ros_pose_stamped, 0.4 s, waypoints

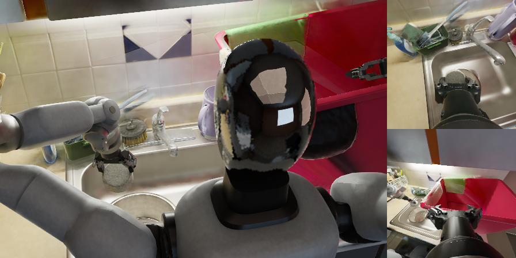R 301 -357 638, 79 19 -58, 24 -97 1, 102. L 497 216 241, 32 -10 -94, -24 -97 2, 75. Camera -513 212 1222, 75 -16 -64, -21 -98 0
right_pose: {position: {x: 0.3014, y: -0.3573, z: 0.6383}, orientation: {x: -0.883, y: -0.107, z: -0.453, w: 0.052}}
right_gripper: {position: 0.1018}
left_pose: {position: {x: 0.4971, y: 0.2155, z: 0.2414}, orientation: {x: 0.978, y: -0.117, z: 0.169, w: 0.031}}
left_gripper: {position: 0.0750}

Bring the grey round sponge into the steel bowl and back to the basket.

left_pose: {position: {x: 0.5971, y: 0.2429, z: 0.3193}, orientation: {x: 0.943, y: -0.054, z: 0.321, w: 0.070}}
left_gripper: {position: 0.0687}
